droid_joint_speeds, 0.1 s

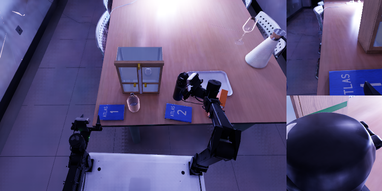R joints -10 90 57 8 -53 -21, 434 -240 191, 65 70 -29, 73 -69 -2, 66. L joints 0 3 0 -2 1 2, 243 294 126, 99 -2 -12, -3 -100 -2, 87. Camera -100 -38 962, 51 3 -86, 3 -100 -2

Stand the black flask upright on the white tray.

[-0.21, 0.28, 0.30, -0.06, -0.11, -0.03, 0.71, 0.00, 0.00, 0.00, 0.00, 0.00, 0.00, 0.00]
